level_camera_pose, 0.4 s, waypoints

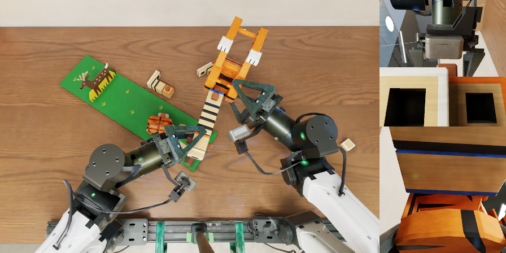R 100 468 247, -77 -12 62, 2 -99 -16, 73. L 20 474 145, 90 0 44, -5 99 9, 63. Camera 784, 0 95 33, 100 0 0
R525617312423488562502401484073 L505619286590500544495599509063

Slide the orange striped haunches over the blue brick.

R523618309420489559503401486032 L504618287588499547496599510023
